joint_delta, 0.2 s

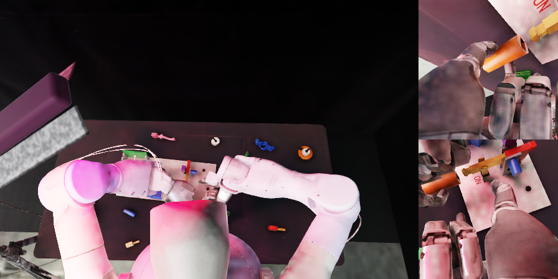R joints 96 -38 -25 100 89 -59 -25, 345 -8 91, 20 82 -53, 89 7 45, 67, tips -60 -50 201, -57 -130 203, -28 -74 101, -8 -76 93, 11 -84 84. L joints 117 -16 -65 97 -117 -37 22, 308 61 56, 0 0 -100, -12 -99 0, 22, tips -46 81 193, -46 112 194, -28 79 96, -7 80 91, 12 87 82. Camera 74 -35 1201, 41 -1 -91, -3 -100 0

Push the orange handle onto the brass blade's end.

R500500500500500499500503i500500500 L497502499492502497502478t500500500
